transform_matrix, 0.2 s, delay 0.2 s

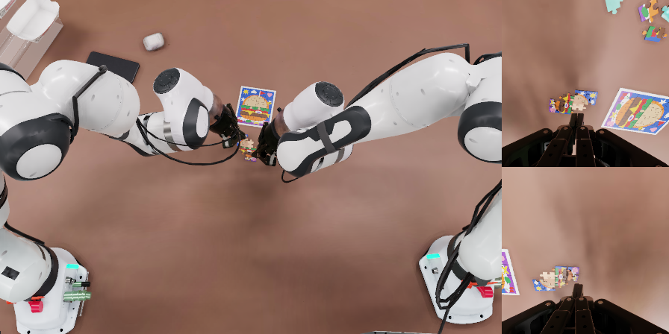R 306 -17 59, -3 41 -91, -100 1 4, 0. L 363 26 58, 1 -43 -90, 100 2 0, 0. Camera -187 17 1302, 34 -1 -94, -3 -100 0
right matrix: -0.027 -0.999 -0.032 0.306 -0.911 0.012 0.412 -0.017 -0.411 0.040 -0.911 0.059; gripper: 0.000
left matrix: -0.021 1.000 0.010 0.363 0.900 0.023 -0.435 0.026 -0.435 0.000 -0.901 0.058; gripper: 0.000

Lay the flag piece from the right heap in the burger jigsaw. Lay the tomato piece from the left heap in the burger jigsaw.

right matrix: 0.030 -0.999 -0.018 0.313 -0.906 -0.035 0.423 -0.016 -0.423 0.003 -0.906 0.070
left matrix: -0.029 0.999 0.014 0.358 0.905 0.032 -0.424 0.034 -0.424 0.000 -0.906 0.069
